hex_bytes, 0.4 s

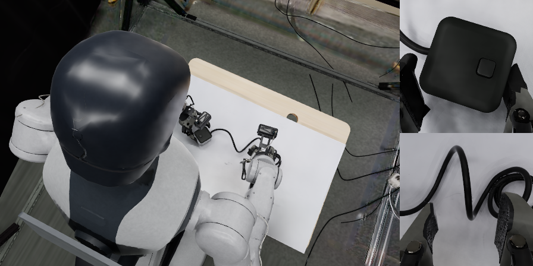R 245 1171 252, 16 84 52, 95 1 -30, 52. L 11 1253 339, 60 64 -47, -62 0 -78, 69. Camera 1291, 0 96 26, 100 0 0

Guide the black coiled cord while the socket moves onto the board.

8148099C17F97F57ECE54800800800800800800959
